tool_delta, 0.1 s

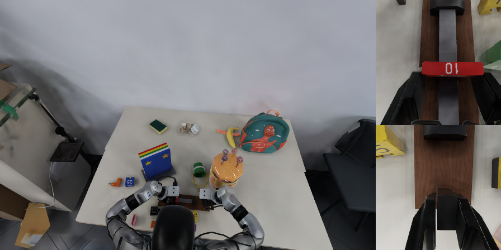R 124 999 323, -42 91 4, 10 0 100, 14. L -34 1001 338, 66 75 -7, -10 0 -99, 45. Camera 1030, 2 77 64, 100 -3 0

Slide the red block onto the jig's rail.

R500500500500500500486 L522500522500499500494
